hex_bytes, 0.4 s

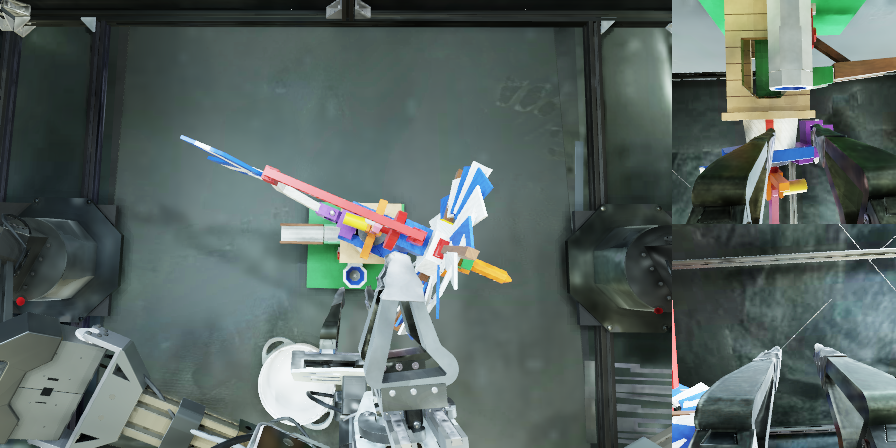R 37 279 -5, -12 -1 99, 3 -100 -1, 22. L 15 550 -43, 1 51 86, -100 1 1, 26. Camera 694, -2 100 9, 100 2 0

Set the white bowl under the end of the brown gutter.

800800800800800800A3E7F58047138008008008F4
